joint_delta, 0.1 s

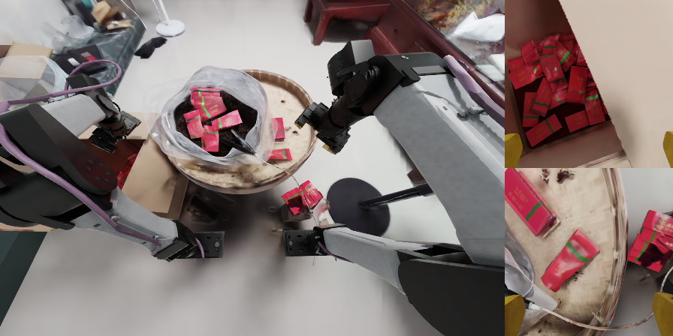R joints 6 80 78 -70 2 47, 297 -182 631, 32 -1 -95, -62 -76 -20, 84. L joints 30 109 81 -32 -20 -31, 374 494 533, 23 53 -81, 92 -39 1, 93. Camera 33 12 990, 41 -2 -91, -2 -100 1

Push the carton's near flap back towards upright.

R500500500500500500501 L564405571314553550499
